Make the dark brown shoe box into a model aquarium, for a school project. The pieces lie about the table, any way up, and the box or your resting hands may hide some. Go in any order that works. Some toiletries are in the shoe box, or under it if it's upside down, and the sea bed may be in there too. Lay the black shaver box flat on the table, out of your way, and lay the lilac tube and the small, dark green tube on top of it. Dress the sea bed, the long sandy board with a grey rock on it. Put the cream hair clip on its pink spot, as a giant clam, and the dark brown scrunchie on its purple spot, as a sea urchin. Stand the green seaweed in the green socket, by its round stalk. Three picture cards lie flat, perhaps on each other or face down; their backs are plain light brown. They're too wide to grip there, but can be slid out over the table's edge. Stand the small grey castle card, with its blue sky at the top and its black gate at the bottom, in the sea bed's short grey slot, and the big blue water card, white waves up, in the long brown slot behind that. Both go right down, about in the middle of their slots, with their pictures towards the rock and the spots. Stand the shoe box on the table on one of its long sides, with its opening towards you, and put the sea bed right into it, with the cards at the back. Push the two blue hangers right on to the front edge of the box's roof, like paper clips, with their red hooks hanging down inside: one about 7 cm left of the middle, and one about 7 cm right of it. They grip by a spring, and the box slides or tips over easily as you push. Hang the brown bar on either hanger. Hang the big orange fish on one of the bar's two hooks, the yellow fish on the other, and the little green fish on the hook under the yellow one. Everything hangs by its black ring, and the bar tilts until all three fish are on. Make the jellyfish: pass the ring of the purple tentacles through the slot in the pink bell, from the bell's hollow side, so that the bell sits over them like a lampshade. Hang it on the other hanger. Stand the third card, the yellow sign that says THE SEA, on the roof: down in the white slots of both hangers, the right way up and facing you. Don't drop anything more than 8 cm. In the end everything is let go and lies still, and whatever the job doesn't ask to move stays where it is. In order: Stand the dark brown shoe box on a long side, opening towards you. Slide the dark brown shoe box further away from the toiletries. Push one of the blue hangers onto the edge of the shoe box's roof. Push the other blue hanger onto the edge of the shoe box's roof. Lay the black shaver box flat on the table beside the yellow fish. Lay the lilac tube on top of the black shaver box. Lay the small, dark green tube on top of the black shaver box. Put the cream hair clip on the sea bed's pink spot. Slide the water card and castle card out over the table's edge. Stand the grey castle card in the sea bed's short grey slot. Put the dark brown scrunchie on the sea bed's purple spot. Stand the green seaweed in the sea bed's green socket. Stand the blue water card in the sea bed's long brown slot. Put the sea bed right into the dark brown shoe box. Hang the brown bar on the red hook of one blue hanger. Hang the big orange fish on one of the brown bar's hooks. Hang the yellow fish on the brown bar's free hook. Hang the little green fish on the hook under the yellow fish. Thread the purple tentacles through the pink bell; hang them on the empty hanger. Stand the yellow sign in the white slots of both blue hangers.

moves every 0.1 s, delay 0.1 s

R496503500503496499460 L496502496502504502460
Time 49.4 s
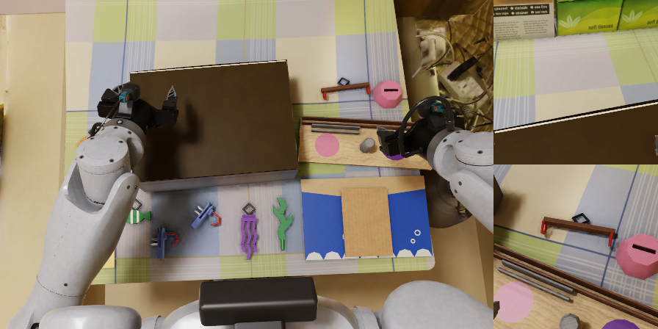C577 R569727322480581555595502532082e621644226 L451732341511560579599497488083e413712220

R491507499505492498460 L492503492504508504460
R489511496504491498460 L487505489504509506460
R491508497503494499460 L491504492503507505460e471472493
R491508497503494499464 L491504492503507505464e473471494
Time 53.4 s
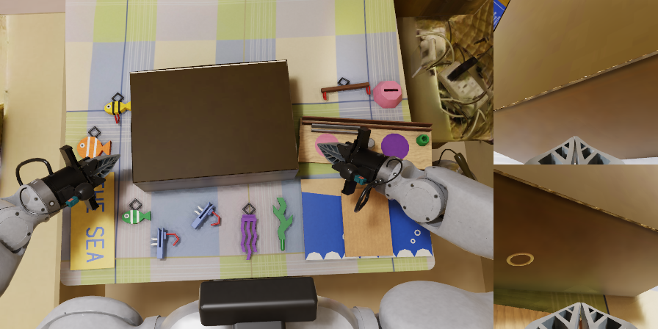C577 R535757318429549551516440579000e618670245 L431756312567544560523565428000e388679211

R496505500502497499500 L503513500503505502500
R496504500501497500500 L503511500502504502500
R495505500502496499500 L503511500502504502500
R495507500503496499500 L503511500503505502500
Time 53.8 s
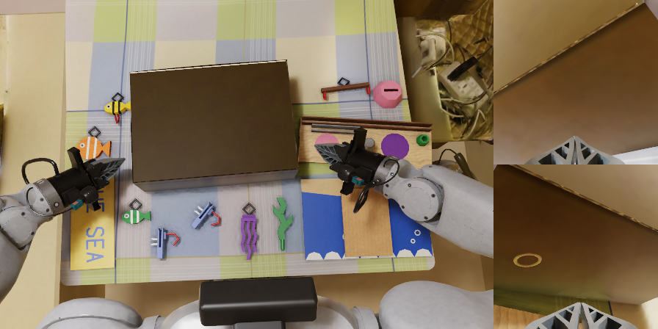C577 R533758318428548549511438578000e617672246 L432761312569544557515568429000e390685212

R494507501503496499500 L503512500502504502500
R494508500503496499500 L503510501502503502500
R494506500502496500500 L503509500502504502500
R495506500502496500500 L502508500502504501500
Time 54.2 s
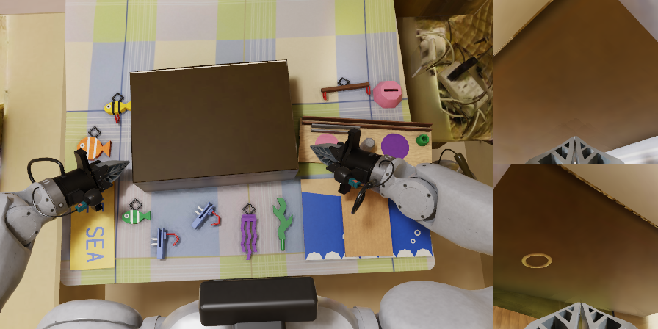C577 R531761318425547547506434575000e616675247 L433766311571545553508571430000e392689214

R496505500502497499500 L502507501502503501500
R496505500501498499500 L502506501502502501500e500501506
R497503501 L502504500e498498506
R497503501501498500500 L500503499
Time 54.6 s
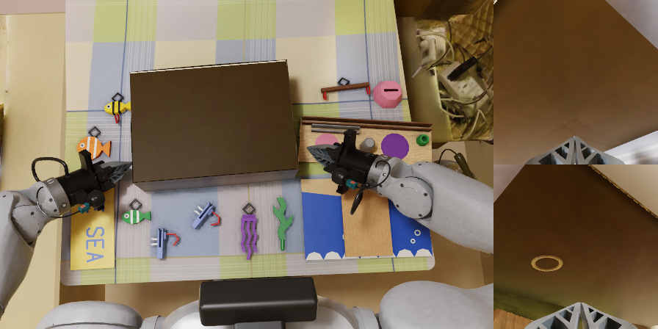C577 R530763318424547545503433574000e615677249 L434768311573545552504573432000e393691215

R497504500502497500500
R497505500502497499500
R497505500502497499500
R496503500
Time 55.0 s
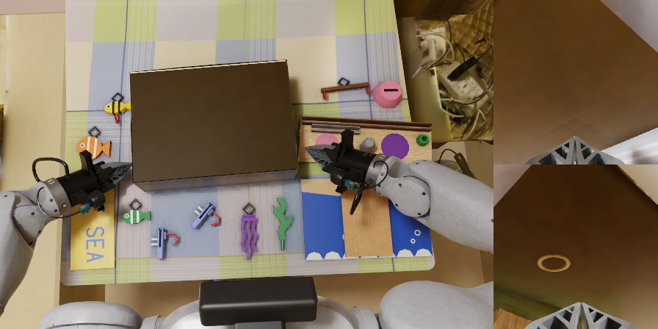C577 R529764318423546543499431572000e614678250 L434769311573545552504573432000e392691216

R497503501501498500500 Le496495504
R497504501501497500500 Le496494505
R497504501501498499500
R497503500501498499500
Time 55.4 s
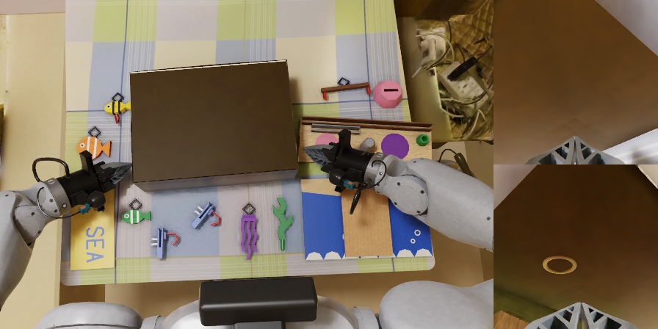C577 R528766318422546542497430571000e614679251 L434769311573545551503573432000e392690217

R497503500502498500500
R497504500502498500500
R497504499501498500500
R497504499501498499500
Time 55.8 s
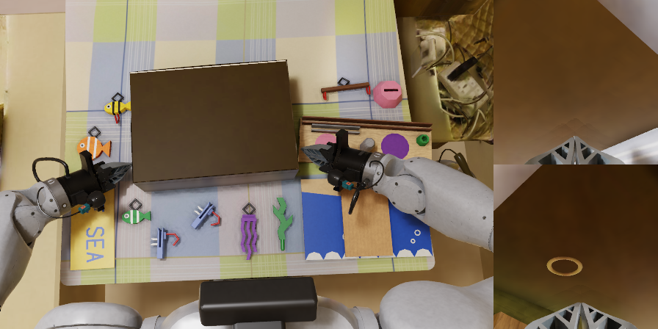C577 R527767318421545541494428569000e613681251 L434769311573545552503573432000e391689217

R497504500501498499500 Le497495504
R498502500 Le496494504
hold
hold
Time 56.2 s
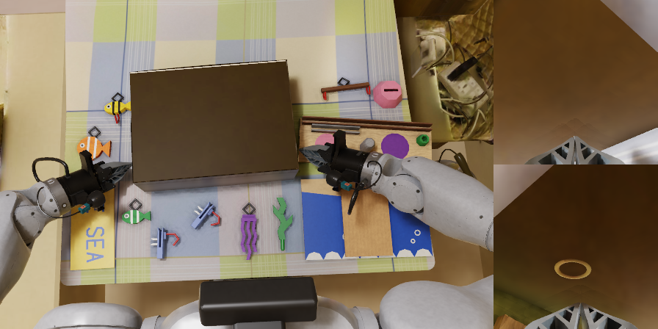C577 R526768318420545540492427568000e612681252 L434769311573545552503573432000e391688218

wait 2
R498500500 L501500500
R497500500 L503500500
R496500500 L505499500
R496500500 L506499499
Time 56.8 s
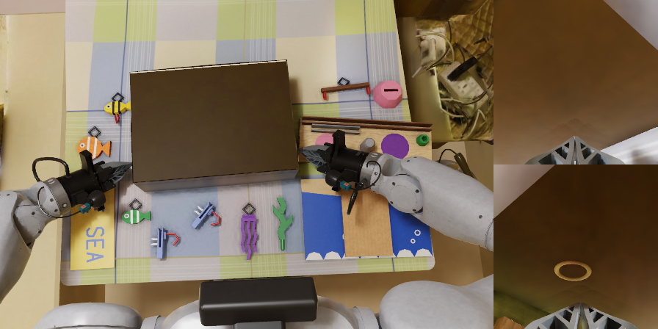C577 R526768318420546540492427568000e612682252 L434769312572545552503573432000e391688218

R495500499 L505500499
R495500499 L505501499
R496500499 L505501499
R497500499 L505500499e497496504
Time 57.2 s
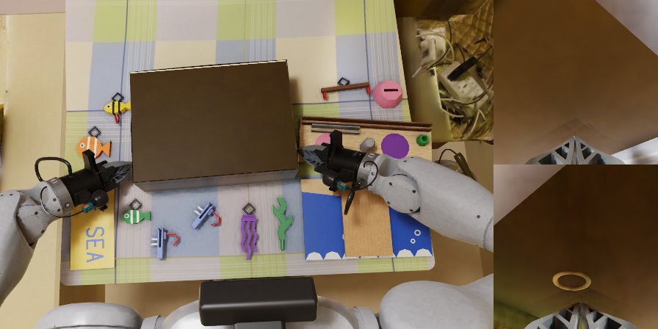C577 R524768318420545540492427568000e612682253 L435769312572545552504573432000e391688218

R497500500 L505500499e497495504
R496500499 L504499499
R496500500 L504499500
R497500500 L503499500
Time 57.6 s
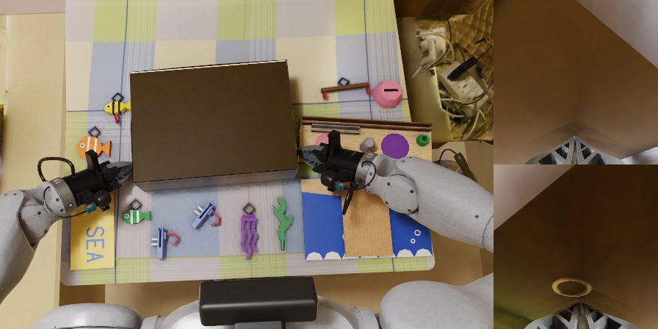C577 R523768318420546540492427568000e612682253 L437769312573545552503573432000e390687219

L502500500
L502500499
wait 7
R499500499 L501500500
R498500499
hold
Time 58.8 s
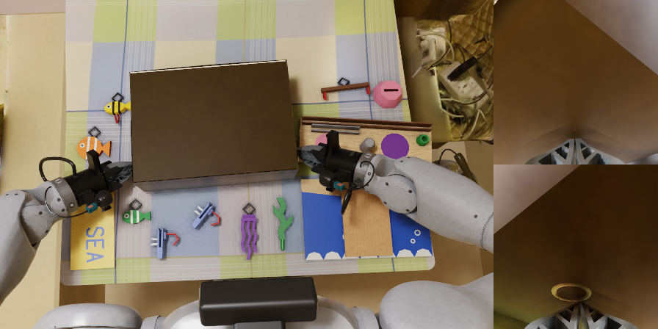C577 R523768318420546540492427568000e611683253 L438769311573545552503573432000e390687219

hold
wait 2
R499500500 L502500500
R498500500 L504500500
L504500500
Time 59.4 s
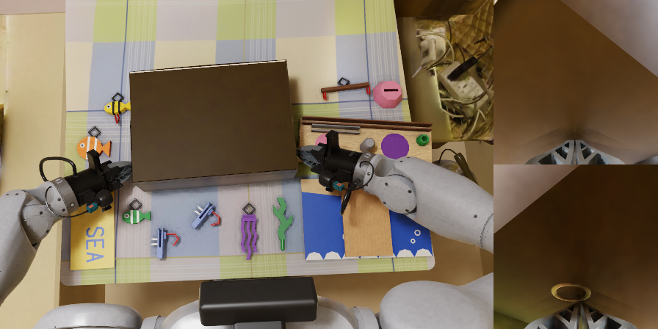C577 R523768318420546540492427568000e611683253 L438769312572545552503573432000e390687219

L503499499
L503499499
L503499499
L503499499
L503499499
L503499499
L503499499
R498500499 L504499499
R497500499 L505499499
R497499499 L506499499
R496499499 L506499499
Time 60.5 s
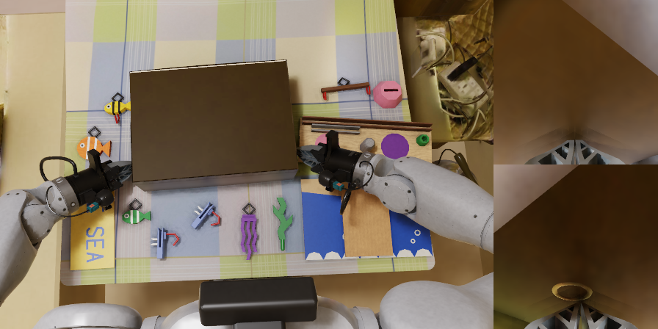C577 R523768318421546540492427568000e611683253 L438769312572546552503573432000e390687219

R496496499498500502500 L506496499498500498500
R496493500496501503500 L506493500496499497500
R496486502493503504500 L506487502494498495500
R496481504491504505500 L506484504492497494500
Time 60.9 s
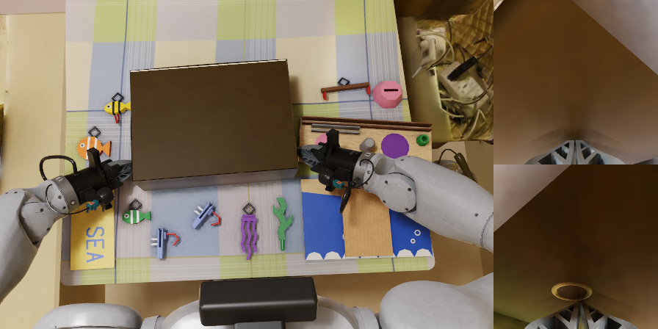C577 R523768318421547540495431572000e612682253 L438768312572547552507569428000e389686219

R495478507490504506500 L505480506490496493500
R496476509489505507500 L505478507489495492500
R496474511488506508500 L505476509488494492500
R496474512488507508500 L506476510488494491500
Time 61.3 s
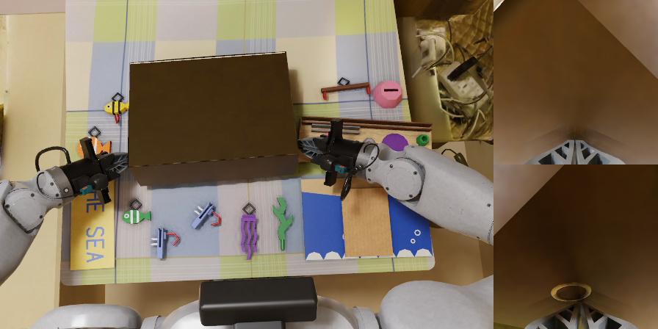C577 R523760321421548538507445583000e613679253 L437761315572548551520555419000e387681221

R495475514488507507500 L505476511488494491500
R495475514487506507500 L505477513488494491500
R495476515487506507500 L505477515488494492500
R495476516488507508500 L505477516488494492500
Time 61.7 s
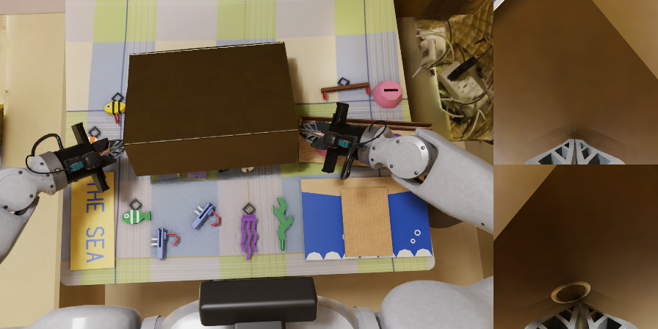C577 R522752327421549537521465591000e614676254 L437753320572549549536535413000e386678224

R494477516488506508500 L504478516489494492500
R494479515488505507500 L504480517489494492500
R493481517489506506500 L504483517489494492500
R493483516490506506500 L504484517490494492500
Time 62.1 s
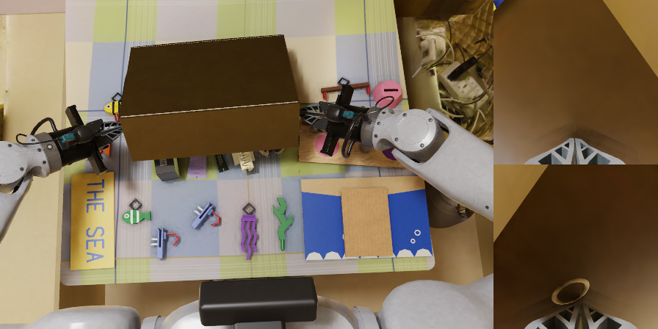C577 R522746334422550537534486593000e613675256 L437746326572550548547514413000e386679226

R493484515491505507500 L504485516491494493500
R493485515491504507500 L504486516491494493500
R493487514491504505500 L504488515492495494500
R493489513492503505500 L504489514493496494500
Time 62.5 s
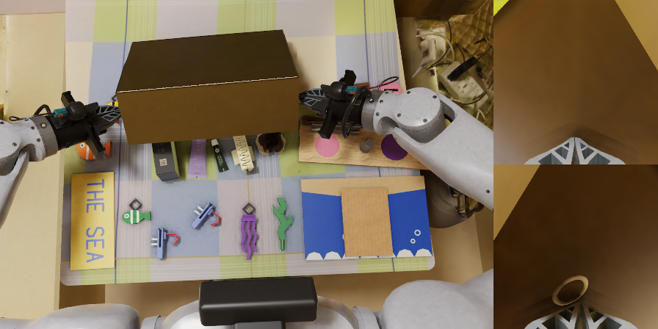C577 R522741340422550536544503590000e612676258 L437742333572551547557497418000e387681230

R493492508495501504500 L504492508495498495500
R493492508495502504500 L505493508495497495500
R493491510493503504500 L505493510493496495500
R494493507495502503500 L505494508495498496500
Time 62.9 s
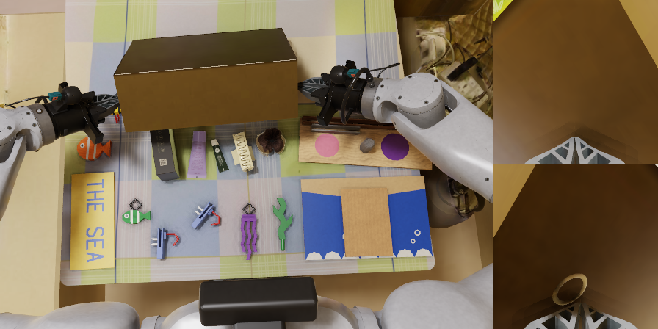C577 R521739345421551535548514587000e610677261 L436739337572551547561486422000e388684233

R494493508495502504500 L505494509495498495500
R494493511492503505500 L505494510493497494500
R494494508495502504500 L505495508495498496500
R494494509495502503500 L505496508495497496500
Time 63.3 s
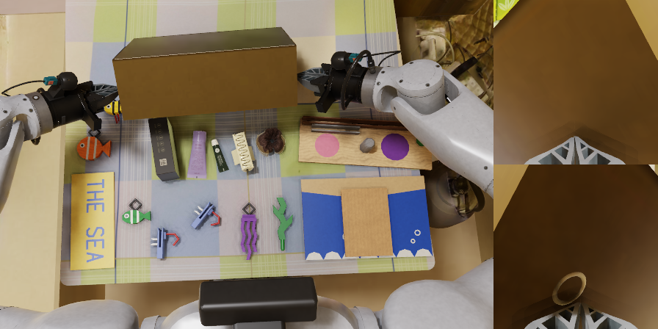C577 R521737349421551535552524582000e609677263 L436737341572551547564477427000e390686236

R494494511492503504500 L506496510492496495500
R494495507495502503500 L506497507495498496500
R494496507496502503500 L506497507495499496500
R494496510493503504500 L506497510493497494500
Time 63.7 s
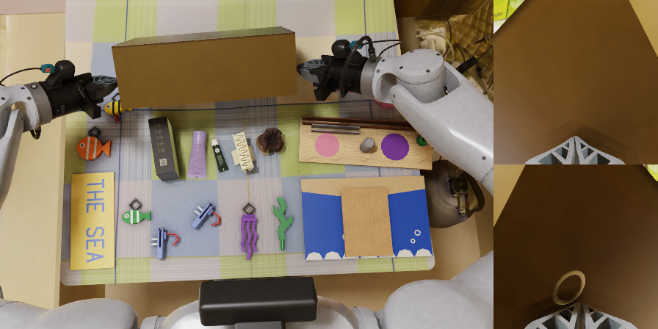C577 R521735353421551534555532577000e607678266 L435736345572552547567468433000e391687240

R494496513492504505500 L506496513492496494500
R494496513492504505500 L506497512492496494500
R494497512492504504500 L506498512492496494500
R494497513492504504500 L506498512492496495500
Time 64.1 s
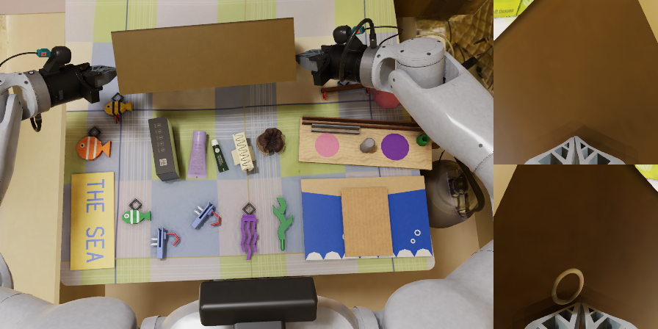C577 R520734358421551534558544568000e604680269 L435735351572552546569456442000e394689245

R494498513491504504500 L506499512492497495500
R494499513491504504500 L506499512492497494500
R494499507496502503500 L507500507495498496500
R494500506496502502500 L507501506495498496500
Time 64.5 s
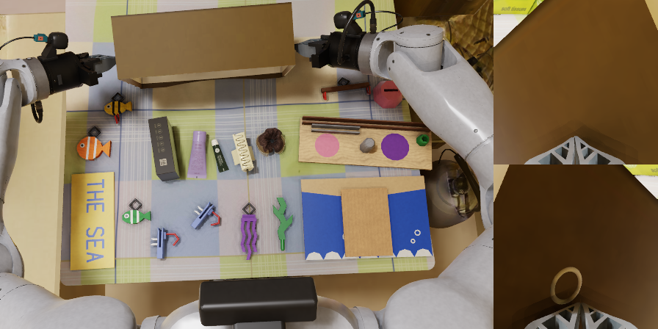C577 R520734363421552533560554559000e600681273 L435734356572552545569447451000e397690251

R494500508493502503500 L507501508493498496500
R494500507495501503500 L507501507495498496500
R494500506496502503500 L507501506495498496500
R494500506494502503500 L507501506494498496500e503495511
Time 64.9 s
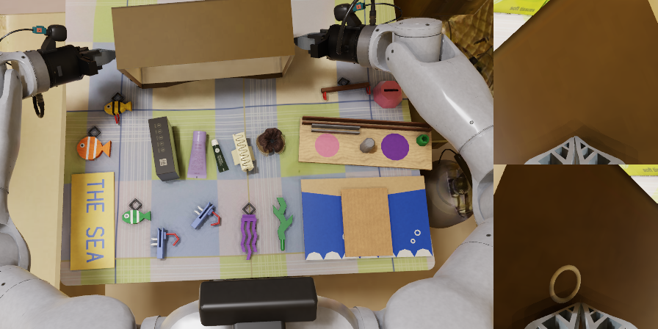C577 R519734367421552533561559552000e598681275 L434735359572553545569441458000e399690255

R494500506494502503500 L507501507495499497500e503494511
R493499503497501502500 L506501503497500498500
R493499503498501502500 L506501503497499497500
R493500504496501503500 L506501504496499497500
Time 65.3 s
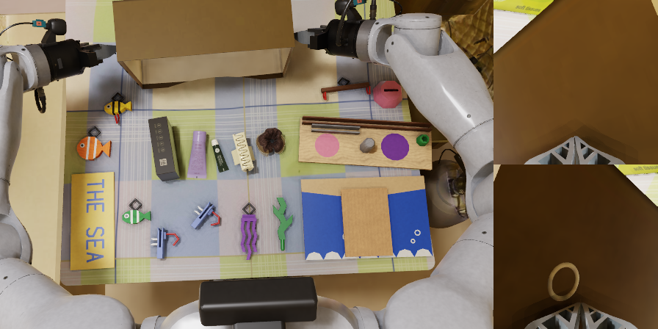C577 R520734370422553533562563546000e596682277 L435735362572553545569437464000e400689258

R493500504496501503500 L506501504496499497500
R493500503497500502500 L506501504496499497500
R494499502497500502500 L506501502497500498500e501494507
R494499501497500502500 L506501502497500498500e500493506
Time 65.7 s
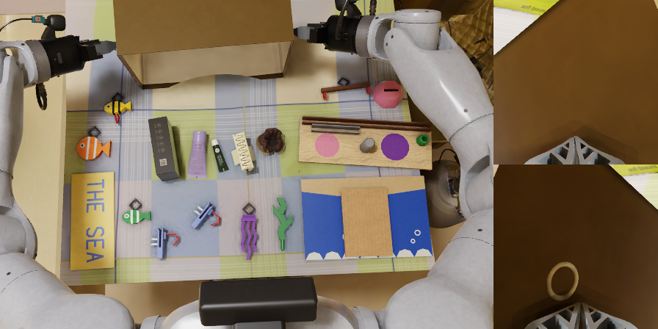C577 R519735372422553533562567541000e594682279 L434735364572553544568433469000e401689261

R493499501497500502500 L505502502497500498500
R493500502497500502500 L505501503497500498500
R493500502498500502500 L505501503498499498500
R493499502498500502500e497495506 L505501502498499498500
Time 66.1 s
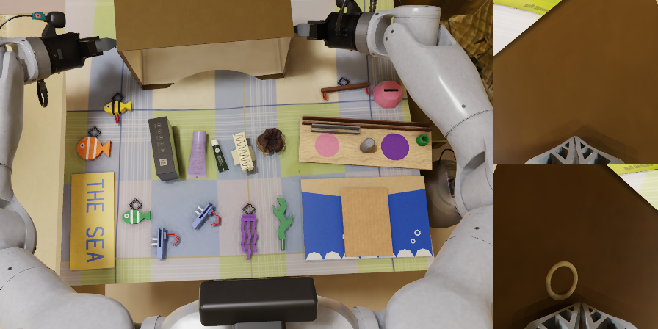C577 R519735374422553532562569538000e592682280 L434735365572553544567431472000e401687263

R493499501497501502500e497494506 L505501502497500498500
R494499500 L506500501e500494505
R494499500499499502500 L506500502498500498500e499494505
R493499501498499502500 L505501502498500498500
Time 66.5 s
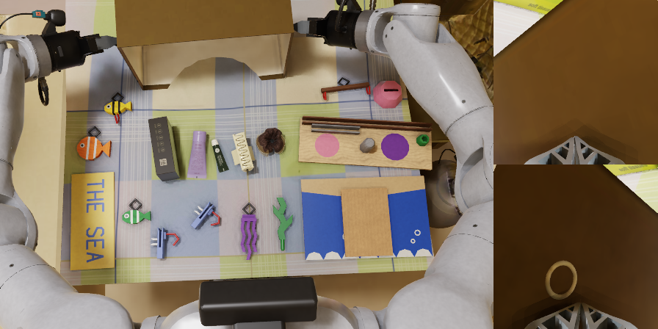C577 R519736375422553532562570534000e591681282 L434736367573553544566429476000e402686265

R492499502497500502500 L504500503498499498500
R493499502497500502500 L505500503498499498500
R493500502498500502500 L505500504498499498500
R493500500 L505500503
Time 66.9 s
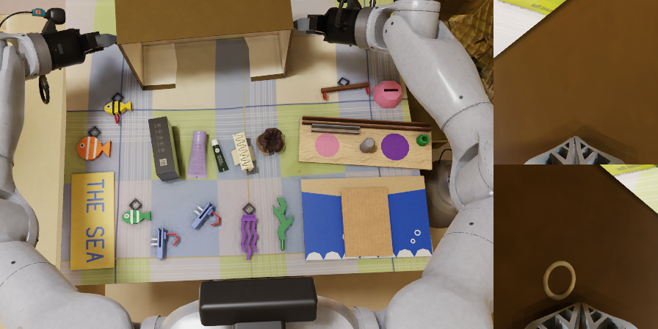C577 R519736376422553532562572531000e590681283 L434736368572553544566428479000e403685266

R493500498 L505500501e500495504
R493499498e499496503 L505500499e499495503
R493499498e499496503 L505501499
R494499497 L506499499
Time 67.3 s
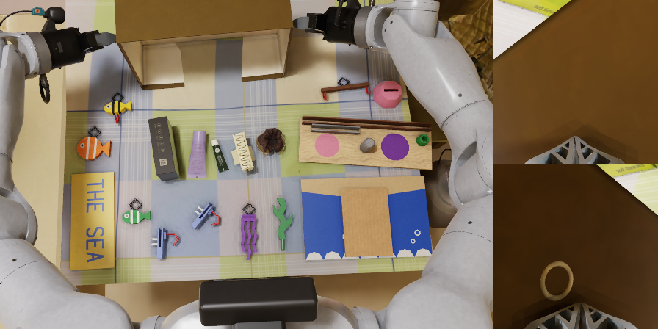C577 R519736377422553532562573530000e589681283 L434736368572553544566427480000e403684267

R494499497 L506499499
R494499497 L506499499
R494499498 L506499500
R494499498 L506499500
R497499498 L502499499
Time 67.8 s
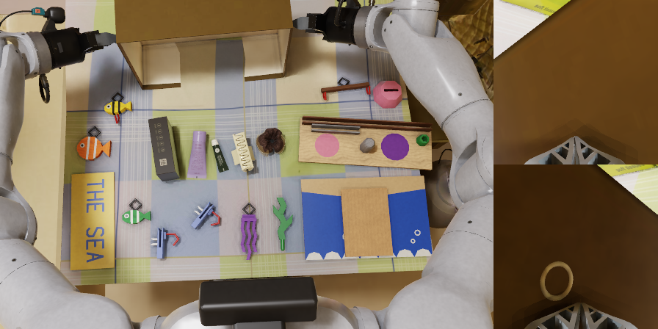C577 R519736377422553532562573531000e589680284 L434736368572554544566427480000e403683267

R500499498 L499499499
R503498499 L496499500
R507498500 L494498501
R508499497504498498540 L493496496504503502540
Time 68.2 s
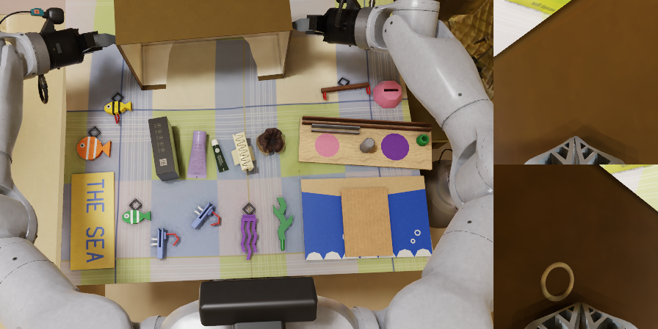C577 R519736376420552530560573531000e589680283 L434736368574553543565427479000e402683267

R509500493509495496540 L493494491508506505540
R508499492509495496534 L494493490508505505540
R504498491508494497515 L499491490509506504529
R501497489509493497505 L501490489510508504517e487490489
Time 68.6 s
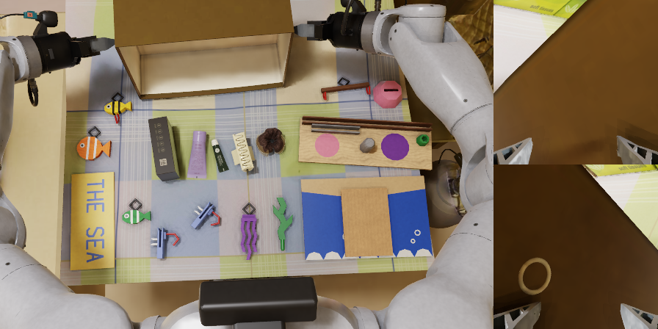C577 R523737374422554531562566543042e593679282 L430735365572554543568434468048e399681264

R500496491509494498500 L502490490508507503507e488489491
R500496490509493498500 L500491489508507504500
R502498489510493497500 L500489489510507504500
R503498491509494497500 L499491490509506503500
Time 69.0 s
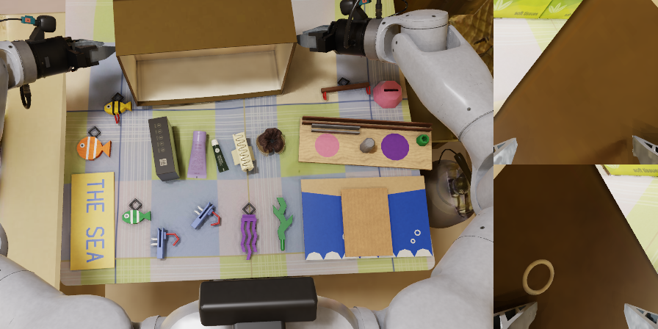C577 R523736370421553531560556557044e596678279 L430731361573553543569444453059e395678259

R504498491508494496500e509492495 L498492489508507504500
R506499490509494496500 L496491489509507505500
R507498492509495496500 L496492490509506504500
R508500492509495496500 L496493489509506504500
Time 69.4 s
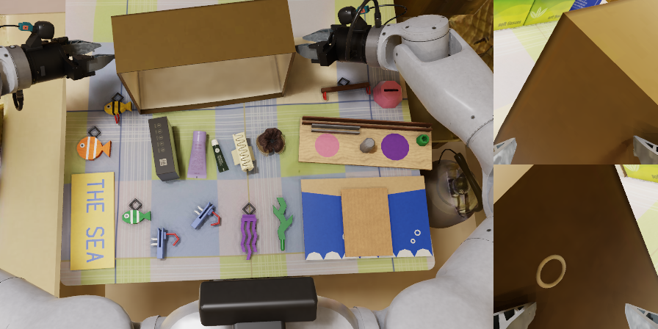C577 R523736365420552530556545570045e599675277 L430728356574553543566456440060e391675255

R508499492510494496500 L495493489509506505500
R508500492509495496500 L494493490508505505500
R507500493508495496500 L495493491507505504500
R507500493507495496500 L496493492507505504500
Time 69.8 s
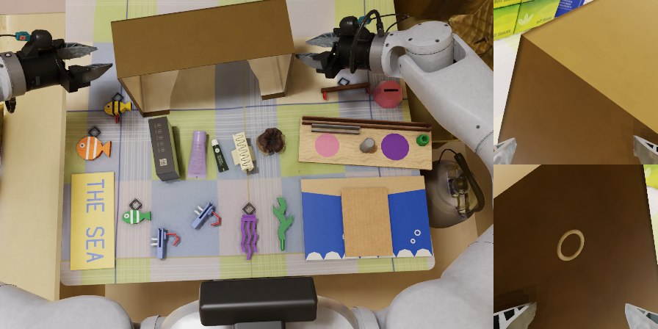C577 R525736362420552530551532580045e602674275 L429725352574553542563468429060e388673250

R507499494507496497500 L495494493507504504500
R506499495506497497500 L496494493506503503500
R506500495505497497500 L496495494506503503500
R506499496506497498500 L496496495506503503500
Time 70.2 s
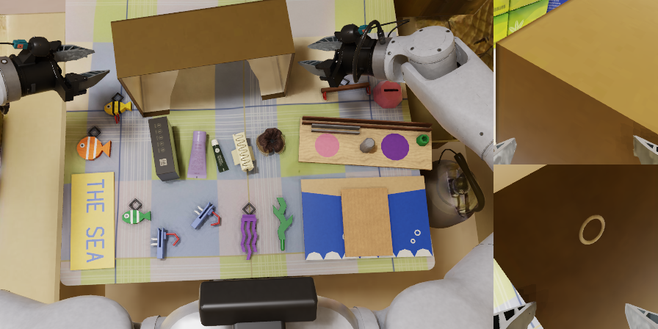C577 R526736359420553530547522586045e604673273 L428723349574552542560478423060e387671247

R506499497505498498500 L495496495505503503500
R506500496504498498500 L496496496504502503500
R505500497504498498500 L497496496504502502500
R505500497504498498500 L497496497504502502500
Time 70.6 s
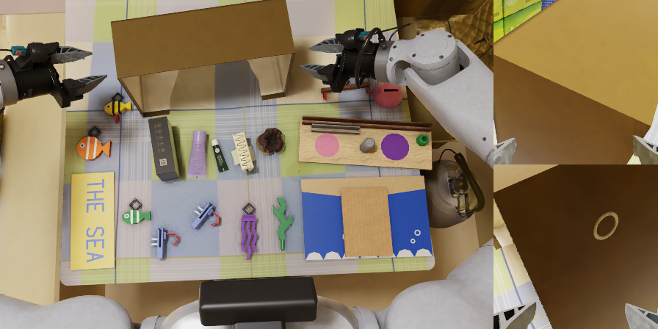C577 R527735357420552530543514589045e605672272 L428722347574553543557486419060e386669245

R505500498503499499500 L496497498502501502500
R505500499502499499500 L497497498502501501500
R505501498502499498500 L497497498503502501500
R504500498503499498500 L497497497503502502500
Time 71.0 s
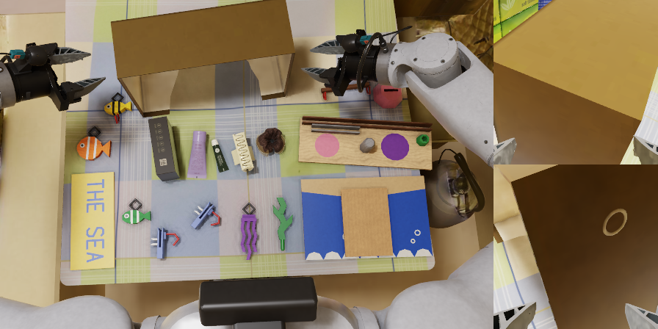C577 R527736356420552530541510591045e606672271 L427721345574553542555490417060e385668243

R505499499504499499500 L497497497503501502500
R505500499503499499500 L497497498503501502500
R505501498502499498500 L496497498503501502500
R504500497503499498500 L497497498503502501500
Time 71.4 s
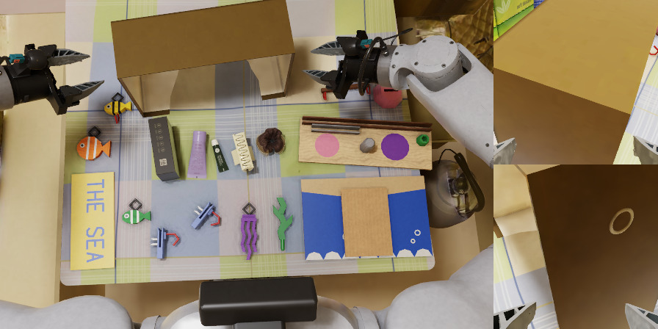C577 R528736355420552530538505592045e607672270 L427720344574553542553494415060e384667242

R505499498503499499500 L496497498503502501500
R505500498503499499500 L496497498503501502500
R505501498503499498500 L496497498503501502500
R504501499 L498498499
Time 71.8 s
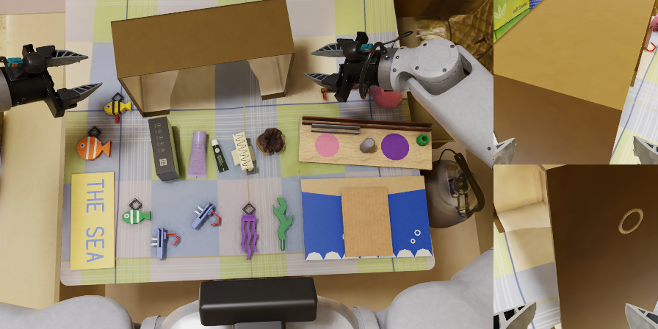C577 R528735354420552530536501593045e607671269 L427719343574553542550499414060e384667241

R504500501 L498499500
R504500501 L498499500
R504500501 L498499500
R504500501 L498499501
R504500501 L498499501
R504500501 L498499501
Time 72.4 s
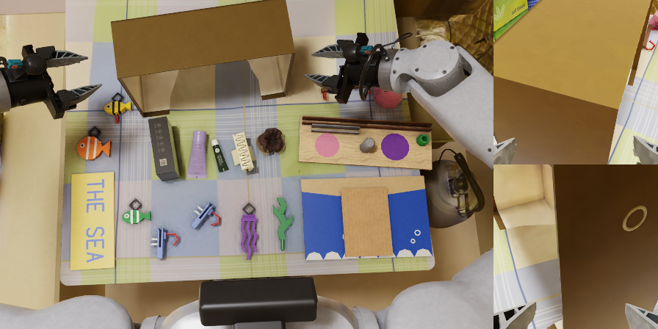C577 R528736354421553530536500593045e608671269 L427719342574553542550500413060e384666240

R502500501 L498499501
L498499501
L498499501
L498499501
L498500501
hold
